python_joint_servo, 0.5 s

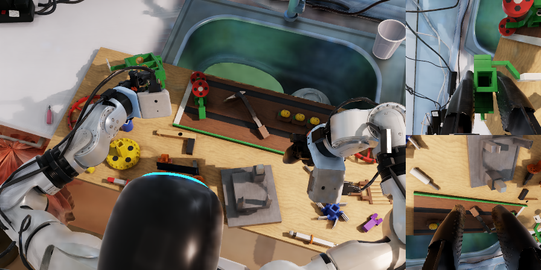R joints -88 -77 72 14 -13 -80 51, 266 -159 150, 12 29 -95, -20 94 26, 31. L joints -42 60 -35 -17 8 36 -26, 404 137 131, 87 -29 -41, -47 -18 -87, 20. Camera -90 -50 860, 47 8 -88, 16 -99 0
right.servo_j([-1.544, -1.346, 1.260, 0.252, -0.219, -1.394, 0.884])
right.gripper.move(0.031)
left.servo_j([-0.732, 1.043, -0.613, -0.304, 0.143, 0.634, -0.451])
left.gripper.move(0.020)

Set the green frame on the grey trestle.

right.servo_j([-1.165, -0.958, 0.634, 0.296, -0.857, -1.178, 0.124])
right.gripper.move(0.044)
left.servo_j([-0.687, 1.020, -0.124, -0.429, -0.280, 0.856, -0.585])
left.gripper.move(0.000)
